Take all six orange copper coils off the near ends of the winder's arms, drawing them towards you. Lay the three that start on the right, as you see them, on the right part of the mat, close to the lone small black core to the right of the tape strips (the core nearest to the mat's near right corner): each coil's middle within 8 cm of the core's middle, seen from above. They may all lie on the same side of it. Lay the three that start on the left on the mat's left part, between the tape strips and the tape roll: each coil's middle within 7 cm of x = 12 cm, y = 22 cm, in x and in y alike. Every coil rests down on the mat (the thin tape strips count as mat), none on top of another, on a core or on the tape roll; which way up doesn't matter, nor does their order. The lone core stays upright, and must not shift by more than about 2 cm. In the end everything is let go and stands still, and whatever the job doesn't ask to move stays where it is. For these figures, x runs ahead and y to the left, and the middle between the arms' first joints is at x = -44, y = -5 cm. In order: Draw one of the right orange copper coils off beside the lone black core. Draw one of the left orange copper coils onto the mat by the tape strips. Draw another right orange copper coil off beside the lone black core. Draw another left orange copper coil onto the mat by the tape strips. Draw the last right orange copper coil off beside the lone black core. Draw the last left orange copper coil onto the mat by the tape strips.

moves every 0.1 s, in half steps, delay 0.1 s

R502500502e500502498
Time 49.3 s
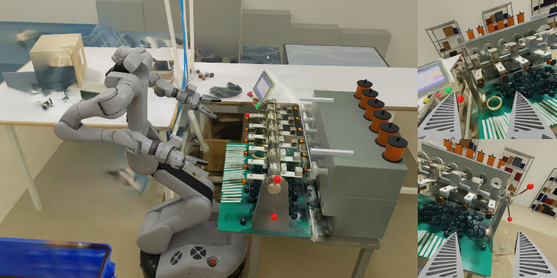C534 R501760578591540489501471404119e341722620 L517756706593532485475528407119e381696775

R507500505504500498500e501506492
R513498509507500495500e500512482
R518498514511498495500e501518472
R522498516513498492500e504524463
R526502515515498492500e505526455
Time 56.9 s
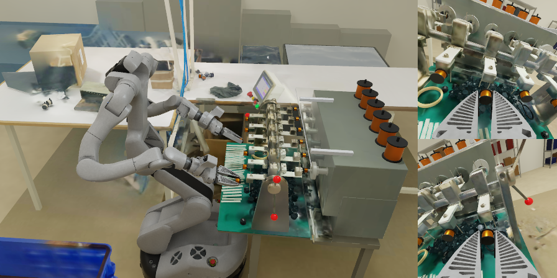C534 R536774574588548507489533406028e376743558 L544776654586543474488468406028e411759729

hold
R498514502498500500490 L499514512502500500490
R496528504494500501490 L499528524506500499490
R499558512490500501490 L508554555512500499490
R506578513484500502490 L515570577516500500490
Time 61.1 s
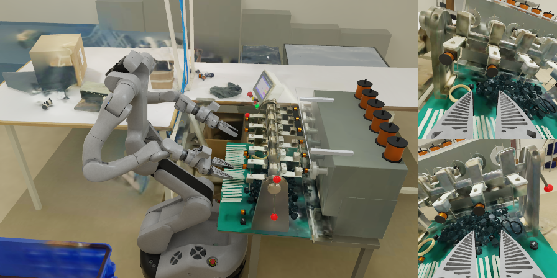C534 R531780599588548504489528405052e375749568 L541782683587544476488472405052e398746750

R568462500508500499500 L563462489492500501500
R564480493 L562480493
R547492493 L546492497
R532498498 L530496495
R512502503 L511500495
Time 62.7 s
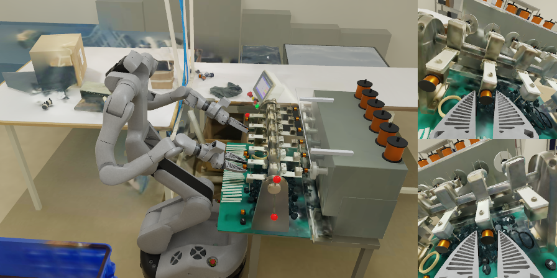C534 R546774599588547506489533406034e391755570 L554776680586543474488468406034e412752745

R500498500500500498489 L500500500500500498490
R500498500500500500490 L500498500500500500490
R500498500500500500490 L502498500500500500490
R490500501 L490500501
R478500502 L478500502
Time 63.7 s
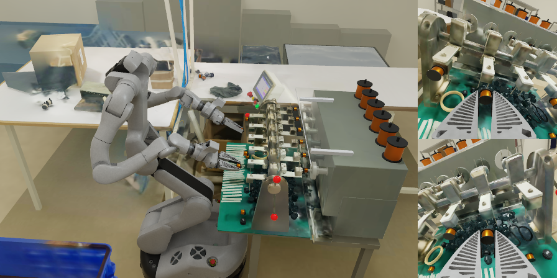C534 R538775601588548507490534406028e384753570 L547776680586543474488467406028e405750747

R503494492 L500496504
R503494490
R503494490
R503496494
hold
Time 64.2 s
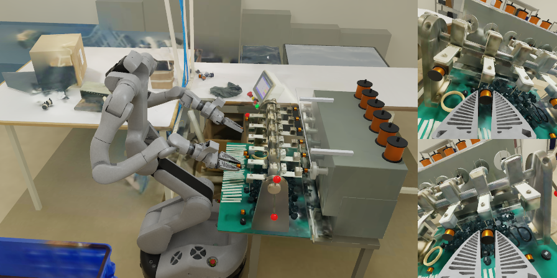C534 R539774601588547507489533406028e383753569 L547776680586543474488468406028e404750747

hold
R497512490496500500490 L499514512504500500490
R494526485494500501490 L501528524506500499490
R488554465488500501490 L506554552510500501490
R484572449484500504490 L512572573516498500490
R481590438483500506490 L524582588518498500490
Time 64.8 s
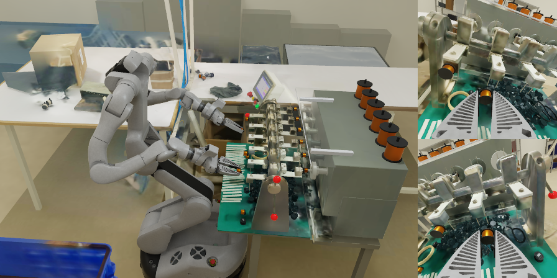C534 R538780595588547503489527404028e381751568 L549782688587543476487473404028e403747751

R484592427480500504490 L533582593518500500490
R488594431480500504490 L539582592520500498490
R489594441480500504490 L540584584520500498490
R491592461482500504490 L538584564516500500490
R495588472484500504490 L534584552514500500490
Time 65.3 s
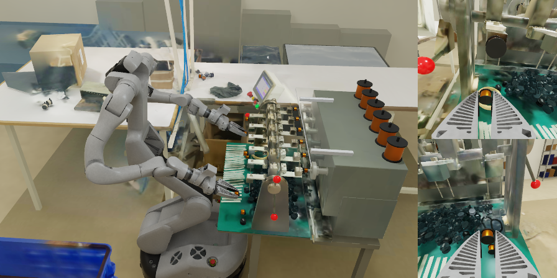C534 R535803578587549495489509401028e377748565 L557803710588545484487490401028e406743756

R498576484490500501490 L528578535512498499490
R501568492494500501490 L521574522512498499490
R500560498 L513566509
R502552502 L509558505
R500544504 L504548502
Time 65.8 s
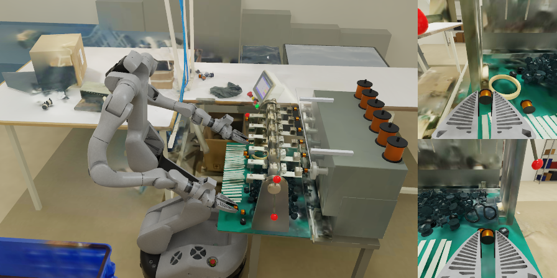C534 R535820575586550491489502401028e379751568 L562822717588546488487500401028e413746754

R500536504 L502540500
R500526504 L502528498
R501518506 L502520498
R501510506 L502512498
R499506506 L500506498
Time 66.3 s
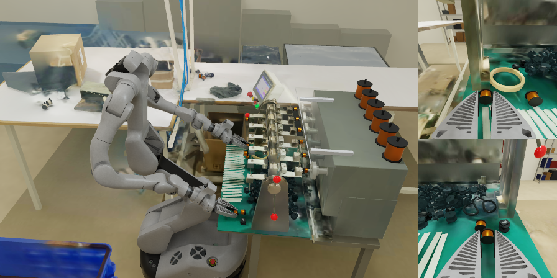C534 R535827574586550491488502401028e381753571 L563829717588546489488499401028e415748752

R499504506 L500502496
R499504508 L500502496
R499504508 L500502496
R499504506 L500502496
R498502502 L500502498
hold
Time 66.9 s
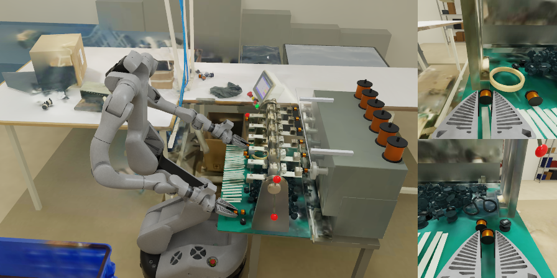C534 R535827575586550491489502401028e381753571 L563830717588546489488499401028e416748752

hold
hold
R500500502500500500514 L500500500500500500514
R500498502500500500511 L500500500500500500512
R494480505500500500507 L494486501500500500508
R489464507 L490472501
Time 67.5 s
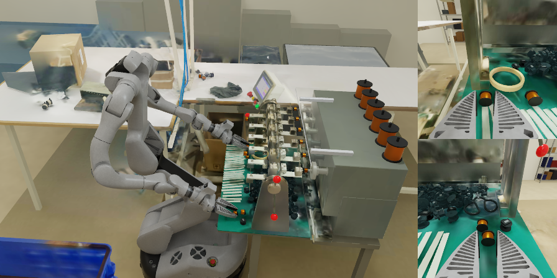C534 R535826576587549492489502401037e380752571 L563829717588546488487499401037e415748752

R481442526502502502500 L476446501496500500500
R473422549506502501500 L464428498
R474414575512500501506 L449416492490502501506
R478416587516500500506 L440412487482502504506
R485418594518500500507 L435412481480502504507
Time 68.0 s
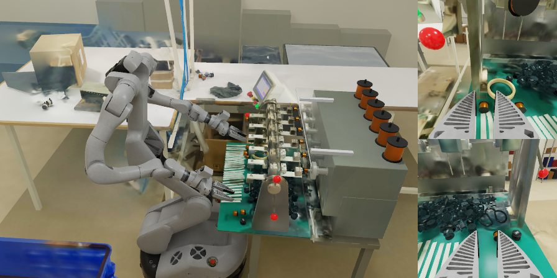C534 R531807588587549494489508401041e375750570 L556811716588545486488493401041e405742757

R488422602518500500504 L435410479482502504505
R494424605518500500506 L441408477482500504507
R504420604518500498505 L449406474480500504505
R520418600518500498506 L475410475480502504506
R531416595518500498500 L497414474482502504505
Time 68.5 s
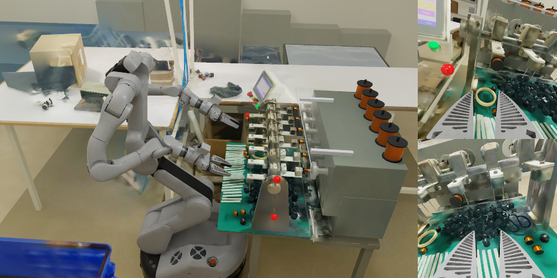C534 R529787614588548501489522403050e376753580 L544786712587543478488476404050e392735760

R556428568516500498500 L532436478488502501500
R573442542514500498500e574530586 L556458481494502499500
R573466518508500499500e567522575 L559478491
R566484500 L551488492
R549494492 L538494494
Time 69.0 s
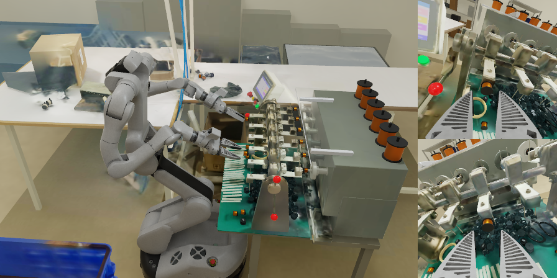C534 R543774627588547506489533406052e390760596 L553775708587543474488468406053e400738760

R532496496 L526494495
R516500498e510500521 L512498497
R506502499e500500520
R500504496 L498502496
R497506494 L498502496
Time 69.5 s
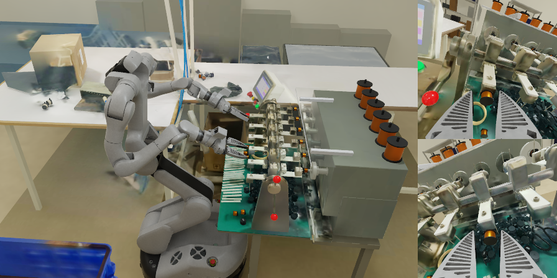C534 R549773627588547507489534406052e397761600 L557774707587542474488468406053e406740760

R499504494 L498502496
R499504494
R500502496
hold
R500502496498500500488 L500500500500500502488
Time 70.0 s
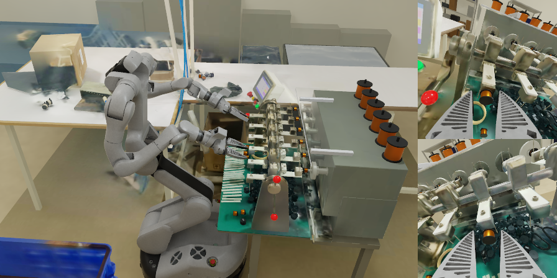C534 R549773627588547507489533406052e396761600 L557774707587542474488468406053e406740760

R499500494498500500488 L500500498500500502488
R500500496500500500471 L502496500500500500471
R500500500500500500477 L500498500500500500477
R500500500500500500489 L500498500500500500490
R500500500500500500490 L500498500500500500490
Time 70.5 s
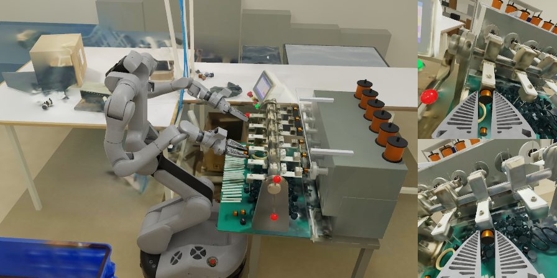C534 R549774626588547506489533406028e396761600 L557775707586543474488468406028e406740761

R500500500500500500490 L500498500500500500490
R488500501 L490498501
R478500502 L478498502
R466500504e457492515 L466498504
R461498509e450488518 L460502505
R471504513 L474504505
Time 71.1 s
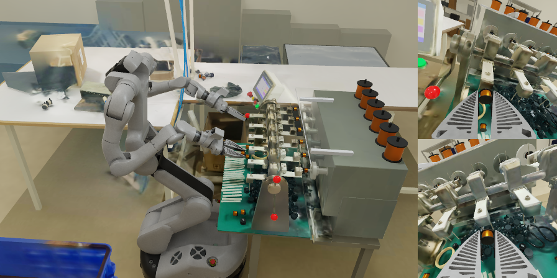C534 R545773625588547505488532406028e392761600 L552774707586543474487468406028e402739761

R487504512 L490504503
R497498508 L500500504
R499496506 L500500504
R499498506
R499498506
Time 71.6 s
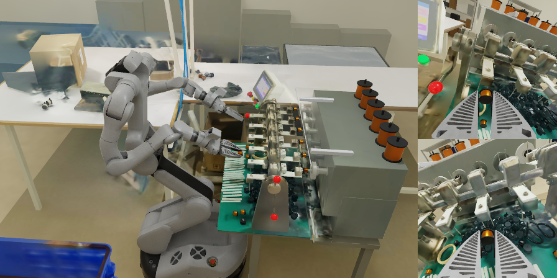C534 R542774626588547505488532406028e389760602 L550774707586543474488468406028e399738761

R501498506
hold
hold
hold
R496512484498500500490 L498512500
R492524467496500500490 L498522500504500500490
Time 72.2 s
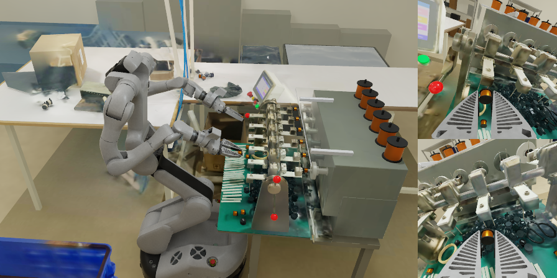C534 R542774627588547506489532406028e388760600 L550774707586543474488468406028e399738760

R485542423490502501490 L498550496510500499490
R480552398486502502490 L499568494512500499490
R476558382484500502490 L509584493516500500490
R474558376484500502490 L519594492518498500490
R474560376484500504490 L527588493518498498490
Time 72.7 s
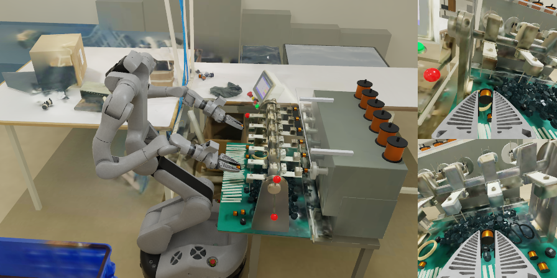C534 R539784605588548502489523403028e380757589 L551790706587545479487479403028e400740759

R474562378486500504490 L532582496518500498490
R476564380486500504490 L528576499518500498490
R476568382484500504490 L524572499516500496490
R482570391484502502490 L518566502514498496490
R483572403486502502490 L514564502512498499490
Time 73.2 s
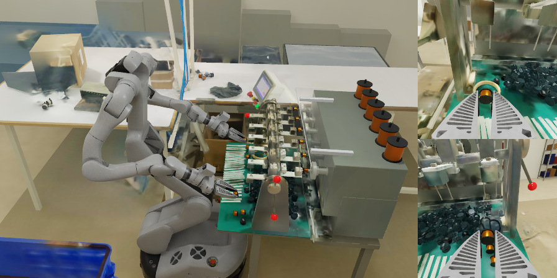C534 R533800575587549496489510401028e373751576 L556811704588546486487495401028e409745755

R488574427488502501490 L510556503506498499490
R492576445490502501490 L508550503
R497570472 L504544502
R500560484 L504540502
R503548492 L502532500
